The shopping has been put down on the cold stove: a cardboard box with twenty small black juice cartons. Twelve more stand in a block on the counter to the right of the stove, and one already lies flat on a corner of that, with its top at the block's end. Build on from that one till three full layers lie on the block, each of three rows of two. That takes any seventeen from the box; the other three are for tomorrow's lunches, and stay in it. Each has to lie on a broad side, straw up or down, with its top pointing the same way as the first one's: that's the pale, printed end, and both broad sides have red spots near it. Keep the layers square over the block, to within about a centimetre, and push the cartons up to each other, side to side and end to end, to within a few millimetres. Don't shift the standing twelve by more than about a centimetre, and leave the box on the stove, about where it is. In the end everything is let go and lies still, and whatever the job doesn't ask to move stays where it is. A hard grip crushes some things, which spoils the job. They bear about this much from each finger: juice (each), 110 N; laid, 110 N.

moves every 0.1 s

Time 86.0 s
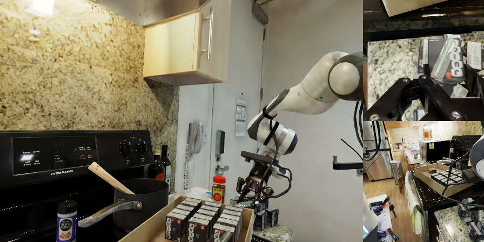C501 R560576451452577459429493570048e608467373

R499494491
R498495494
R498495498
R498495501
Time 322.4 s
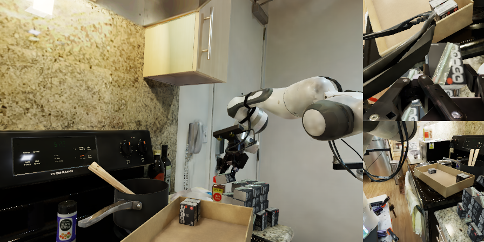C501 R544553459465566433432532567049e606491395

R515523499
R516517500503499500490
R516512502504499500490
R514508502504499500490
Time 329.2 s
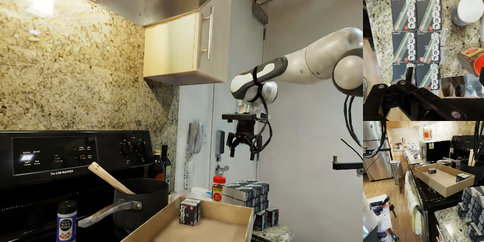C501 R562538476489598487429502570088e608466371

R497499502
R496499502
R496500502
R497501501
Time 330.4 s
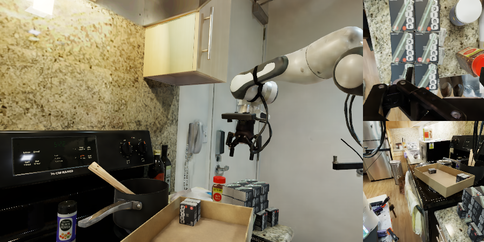C501 R561538476488599488429500570088e608466371

hold
hold
hold
hold
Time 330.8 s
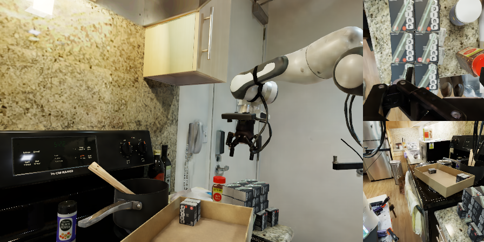C501 R561538476488599488429500570088e608466371

done
